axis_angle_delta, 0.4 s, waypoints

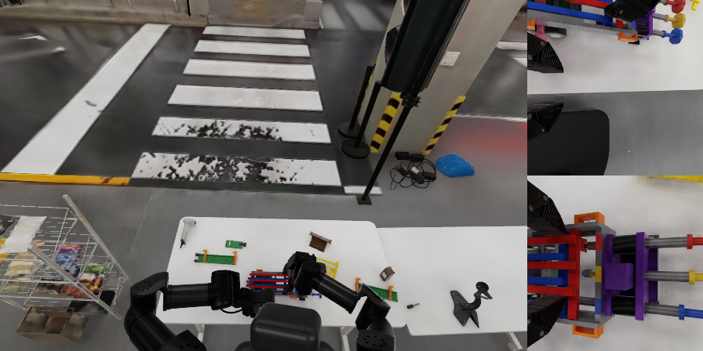R 439 -85 85, 1 24 -97, -100 4 0, 69. L 280 17 124, -2 -51 -86, -100 4 0, 34. Camera -95 78 1398, 69 -4 -72, -2 -100 3

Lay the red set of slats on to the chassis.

right position: 0.0 0.0 0.0; rotation: 0.29 0.06 -0.95 0.1; gripper: 9.1
left position: 0.0 0.0 0.0; rotation: 0.32 -0.53 -0.78 0.4; gripper: 3.4
